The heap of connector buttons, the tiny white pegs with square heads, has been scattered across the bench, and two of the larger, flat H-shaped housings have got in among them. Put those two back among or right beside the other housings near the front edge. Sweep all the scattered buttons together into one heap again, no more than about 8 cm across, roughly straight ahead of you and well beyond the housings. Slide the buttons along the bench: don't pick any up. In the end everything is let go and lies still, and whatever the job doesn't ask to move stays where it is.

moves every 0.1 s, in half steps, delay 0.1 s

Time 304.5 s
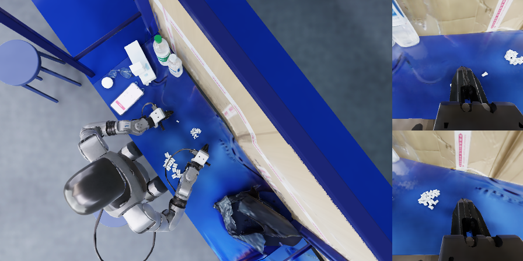C587 R516744247545542579587501450000e474715169 L475747287576545547552502414000e393718261

L470502512502480500500
L474502510502482502500
L474506508502484502500
L474508508502484502500
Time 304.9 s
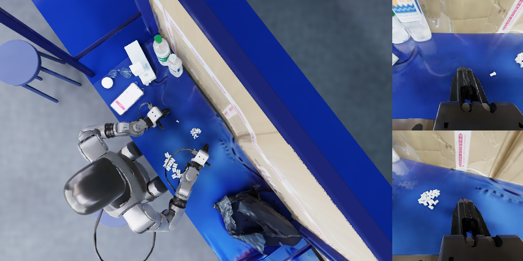C587 R516744247545542579587501450000e474715169 L471747290570544556561501421000e391718258

L474508508502486502500
L477510507501486504500
L477510505501488504500
L479510503501490504500
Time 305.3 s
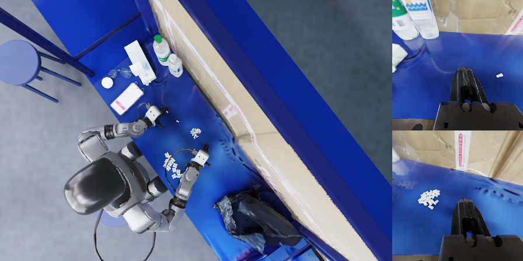C587 R516744247545542579587501450000e474715169 L468747292566544561568501426000e391718256

L482514501501494504500
L486516498
L489518494
L491518493
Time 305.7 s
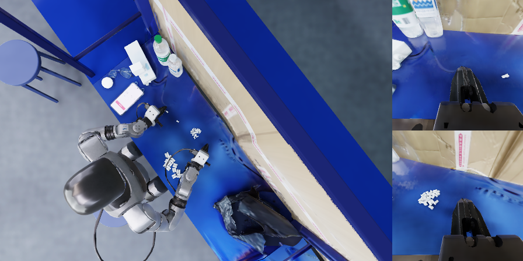C587 R516744247545542579587501450000e474715169 L467748293563543564571502429000e391719255

L491518491
L491518491
L491518491
L491518491
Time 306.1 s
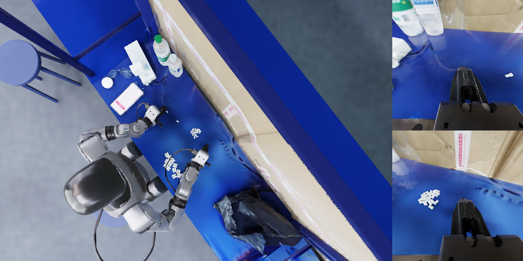C587 R516744247545542579587501450000e474715169 L467750293563543565571502429000e391719255

L492518489
L494518489
L494518489
L493516491
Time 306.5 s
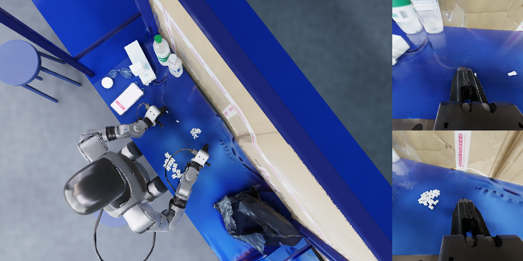C587 R516744247545542579587501450000e474715169 L466752293563543565571502430000e391719254

L494514489
L492512489
L492512489
L492512489
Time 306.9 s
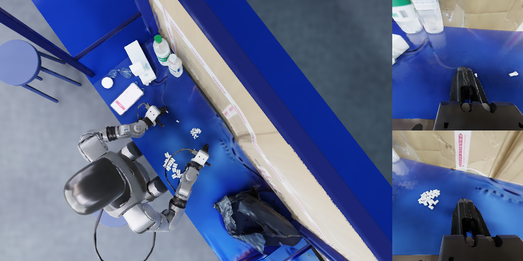C587 R516744247545542579587501450000e474715169 L467752293563543565571502430000e392719254

L492512487
L492512489
L493510491
L495510493
L495510495
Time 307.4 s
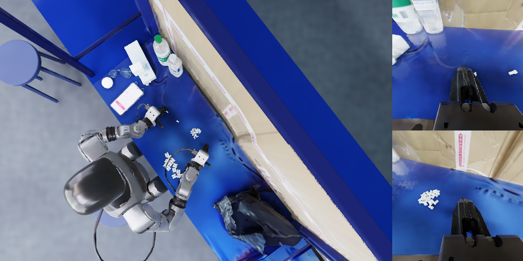C587 R516744247545542579587501450000e474715169 L466752293563542565571503429000e391719254

L497508495
L496508497
L496508497
L496506497
L496506497
L498506498
L498506498
L498506498
L498506498
L498506498
L498506498
L498506498
L498506498
L499506494498502502500
L502508488498504502500
L511508481
L520508477
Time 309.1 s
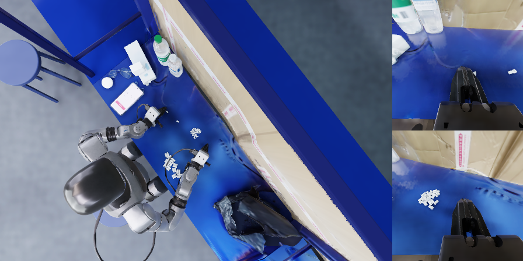C587 R516744247545542579587501450000e474715169 L466752292563542565571503429000e392720254

L528508474
L530508474500506502500
L524510477500506502500
L524508477498506502500
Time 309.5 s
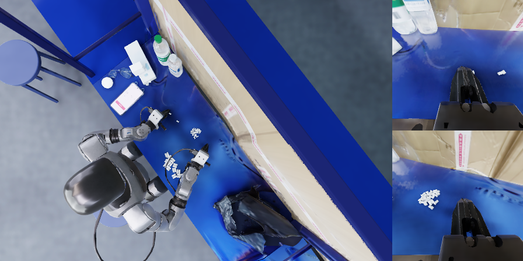C587 R516744247545542579587501450000e474715169 L470752289564542565570503429000e395721253

L526508476497504504500
L531510472497506504500
L529510472497504504500
L522510477
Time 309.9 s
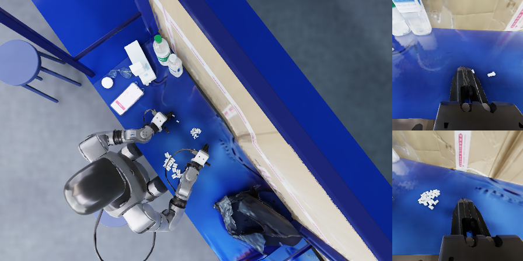C587 R516744247545542579587501450000e474715169 L475752286564541565570503429000e398723252

L524510475497506504500
L526508476497506504500
L531508472498506502500
L529510472498506502500
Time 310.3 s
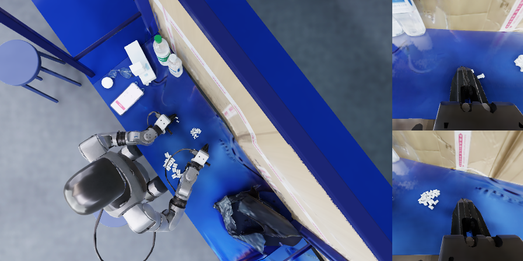C587 R516744247545542579587501450000e474715169 L479752284565542564569503428000e402724251

L531508472498506502500
L531508470497506504500
L531508470499506504500
L526508474499506504500
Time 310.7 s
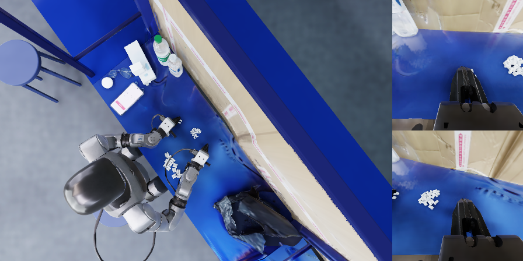C587 R516744247545542579587501450000e474715169 L484752280565542563569503427000e406725250

L526508474500508502500
L527508472498508502500
L531508470498508502500e525504482
L524508475498506502500e519502485
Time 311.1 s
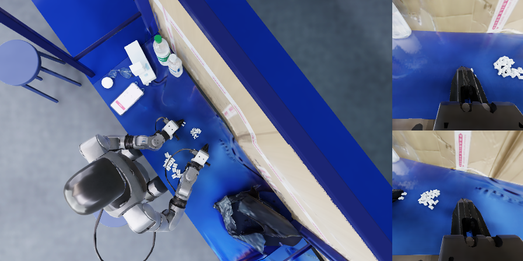C587 R516744247545542579587501450000e474715169 L488752277566541562568503426000e410726249

L522508477497508504500
L523508479499508504500
L526508474499508504500
L529508470498510502500
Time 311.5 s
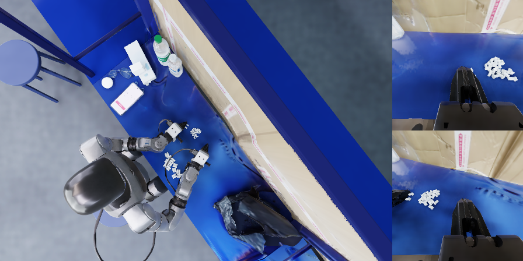C587 R516744247545542579587501450000e474715169 L492752274567542561566503425000e413726247

L529508468498512502500
L525508471498510502500
L525508469497512504500
L527508468497516504500
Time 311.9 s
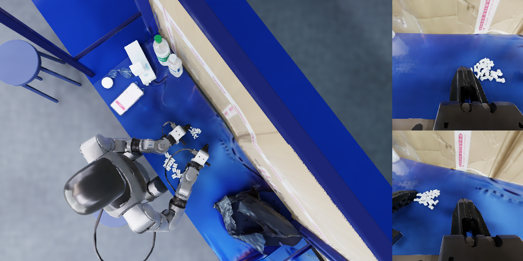C587 R516744247545542579587501450000e474715169 L496752271569541559564503423000e416726246

L520508473497514504500
L511496481498510502500
L504484486498506502500
L502476488497506504500
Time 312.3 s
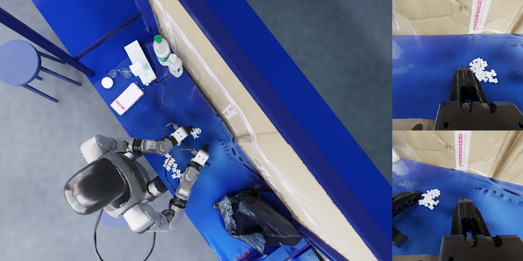C587 R516744247545542579587501450000e474715169 L498752268571542556560504420000e418726246

L501466494
L504462501
L502462510500498490500
L502462516500498486500
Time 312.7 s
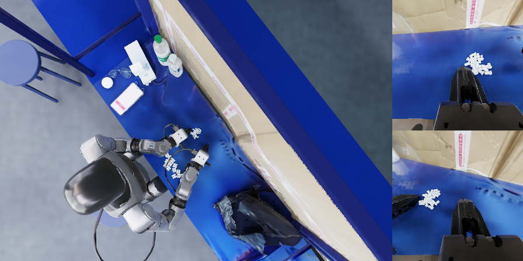C587 R516744247545542579587501450000e474715169 L496752266570548552556507418000e417726247

L499464518500498486500
L502464516500498486500
L504464515500498486500
L504464517500498486500
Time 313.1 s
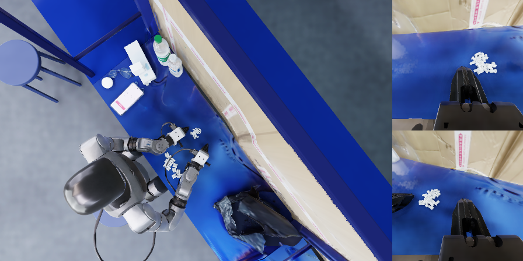C587 R516744247545542579587501450000e474715169 L493751268570548553557507418000e414726247

L506466515500498486500
L508466513502498486500e499500496
L508468513502498488500e499500496
L505466517504498488500
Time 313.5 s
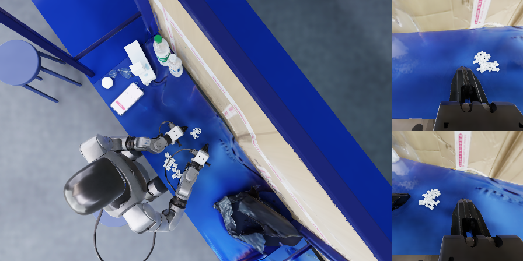C587 R516744247545542579587501450000e474715169 L492751269570549552557506418000e413726248

L507464517504498486500
L505466517502498486500
L506466515502498486500
L506466515502498486500
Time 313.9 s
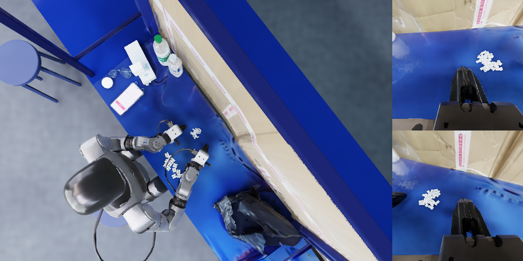C587 R516744247545542579587501450000e474715169 L490750270570549552557507418000e411726248

L508466513502498486500
L508466513502498486500
L506468513502498486500
L506468513502498486500
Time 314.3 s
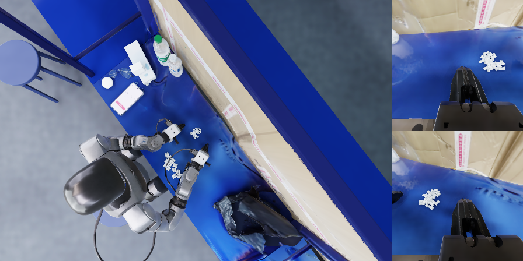C587 R516744247545542579587501450000e474715169 L489749272570548552557507418000e410726248

L510468512500498486500
L515468510500498486500
L515470508500498486500
L515470508502498488500
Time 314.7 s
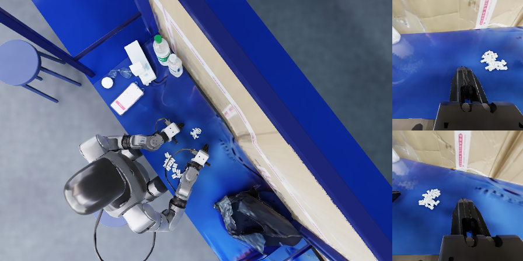C587 R516744247545542579587501450000e474715169 L488749272570549552557506418000e409726248

L515470508502498486500
L513474506502498490500
L510482503501498492500
L504490503
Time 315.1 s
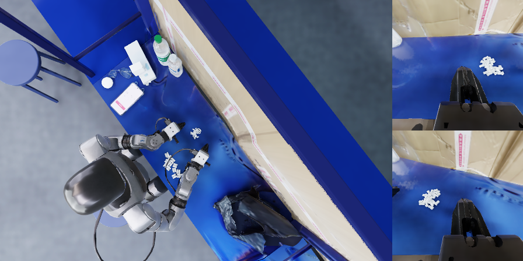C587 R516744247545542579587501450000e474715169 L490746273572545553557504418000e410726249

hold
hold
hold
hold
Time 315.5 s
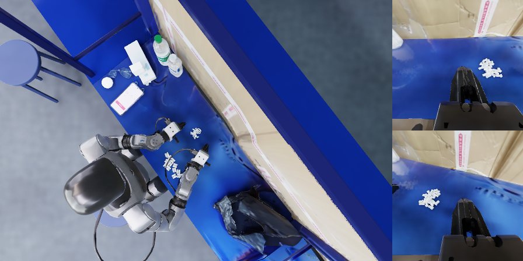C587 R516744247545542579587501450000e474715169 L490745273572544553558503418000e410726249

R499488494500500500540 L496490499500500500540
R500478490500500500540 L492478499500500500540
R498470486502500500529 L488472498500502502529
R500468486502502500509 L484474500500500502509
R500466486 L484474500
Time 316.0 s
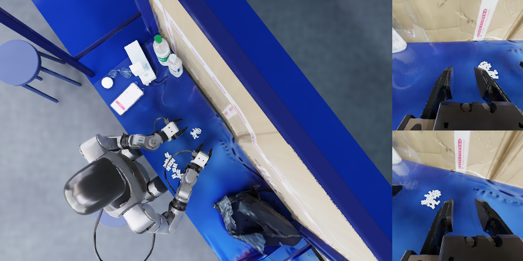C587 R516741245545542579587501450040e475714167 L489741273573543553558503418039e410726249

R500468488 L484478500
R500470486500500502540 L484476500500500502540
R498470486500500502540 L484476500500500502540
R498468486500500500526 L484476500500500502526
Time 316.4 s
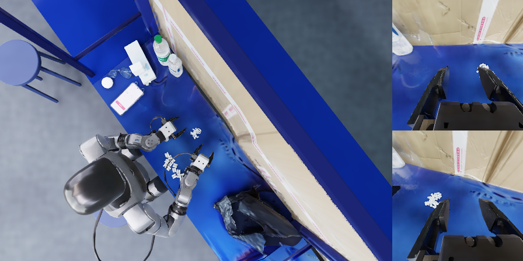C587 R516735243545542579587501450064e475712164 L487736273573543553558503419063e410726249

R498468486502500500507 L484476500500500502507
R500468484 L486474498
R500470486 L488476498
R502480490 L492486499
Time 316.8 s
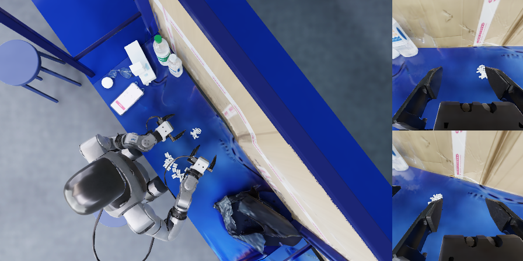C587 R515730240545541579587501450080e476710161 L485731273573543554558503419079e410726248

R503490494 L496496499
R505498497
R503500496
hold
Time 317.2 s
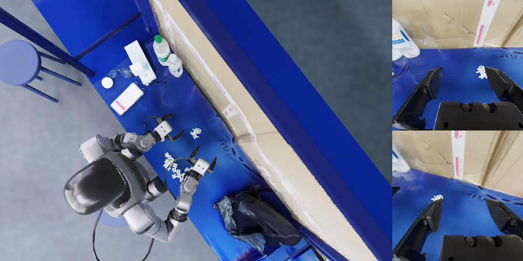C587 R515728240545541580587502450080e476709161 L484729273572543554558504419079e411726248

hold
hold
hold
hold
hold
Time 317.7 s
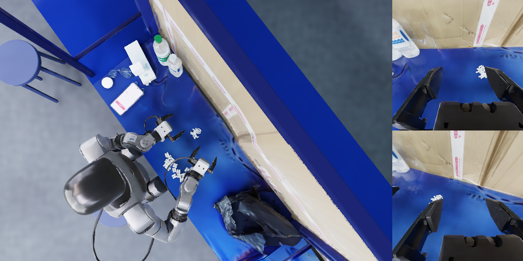C587 R516728239545541579587502450080e476709161 L484730273573543553558504418079e411726248

hold
hold
hold
hold
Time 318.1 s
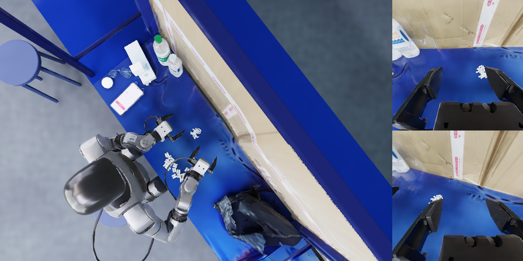C587 R516728239545541579587502450080e476709160 L484730273573543553558504418079e411726248

hold
hold
hold
hold
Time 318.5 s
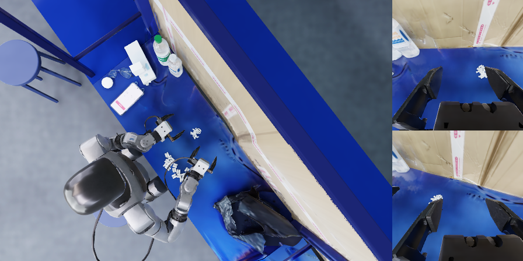C587 R516728239545541579587502450080e476709160 L484730273572544553558504418079e411726248

hold
hold
hold
hold
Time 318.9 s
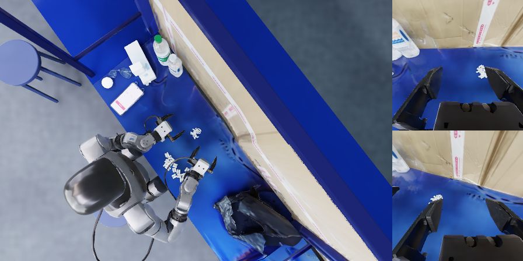C587 R516728239545541579587502450080e476709160 L484730273572544553558504418079e411726248

done
